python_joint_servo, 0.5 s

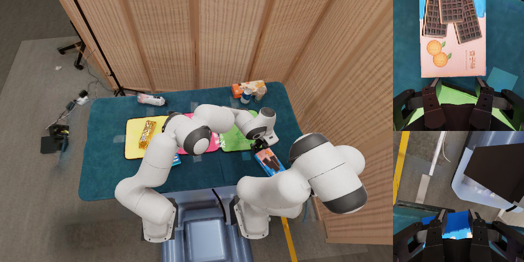R joints -24 -4 -45 -172 15 151 28, 115 -454 40, 6 33 -94, -43 86 27, 33. L joints -32 48 -31 -94 17 135 43, 329 -345 46, -17 -9 -98, -44 90 -1, 52. Camera -144 24 1228, 46 0 -89, -3 -100 -2
right.servo_j([-0.414, -0.078, -0.777, -2.998, 0.270, 2.638, 0.493])
right.gripper.move(0.033)
left.servo_j([-0.551, 0.843, -0.549, -1.649, 0.295, 2.359, 0.750])
left.gripper.move(0.052)

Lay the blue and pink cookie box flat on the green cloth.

right.servo_j([-0.369, 0.004, -0.771, -2.969, 0.358, 2.658, 0.433])
left.servo_j([-0.594, 0.876, -0.520, -1.616, 0.326, 2.370, 0.710])
